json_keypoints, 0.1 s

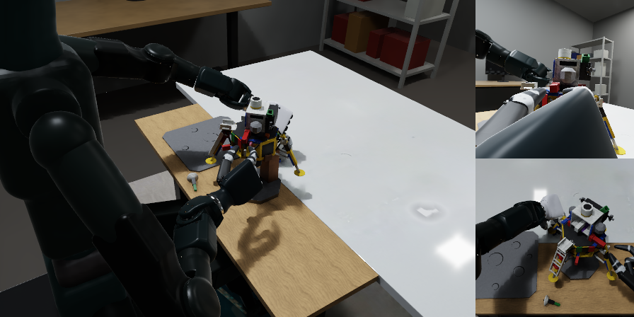R 393 -117 209, 58 74 34, 78 -63 5, 22, tips -30 60 214, -22 99 207, -28 67 143, -46 80 131, -69 90 130. L 629 35 51, 35 -5 -94, 58 -77 26, 67, tips 2 47 219, -3 132 213, 16 74 153, 34 84 140, 58 94 142. Camera -34 -789 747, 42 69 -58, 85 -52 -1
{"right": {"points": [323.0, -206.5, 168.7, 376.4, -104.2, 207.9, 408.7, -130.5, 210.2], "thumb": [-30.1, 60.4, 213.6], "index": [-22.3, 99.0, 206.9], "middle": [-28.0, 66.8, 143.3], "ring": [-45.8, 79.9, 130.8], "little": [-69.2, 89.6, 130.0]}, "left": {"points": [587.3, 41.1, 163.7, 654.1, 1.6, 62.4, 603.6, 68.7, 40.2], "thumb": [2.2, 47.2, 218.7], "index": [-2.5, 131.7, 213.4], "middle": [15.7, 73.5, 152.9], "ring": [34.2, 84.2, 140.5], "little": [58.2, 94.2, 142.2]}}

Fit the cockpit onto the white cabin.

{"right": {"points": [322.9, -206.4, 168.8, 373.4, -101.8, 207.8, 411.7, -132.9, 210.4], "thumb": [-30.3, 61.1, 213.5], "index": [-22.4, 98.6, 206.8], "middle": [-27.9, 66.8, 143.1]}, "left": {"points": [586.0, 40.8, 161.9, 653.8, -2.2, 61.3, 600.0, 69.6, 37.3], "thumb": [2.3, 48.1, 218.8], "index": [-2.4, 131.2, 213.5]}}
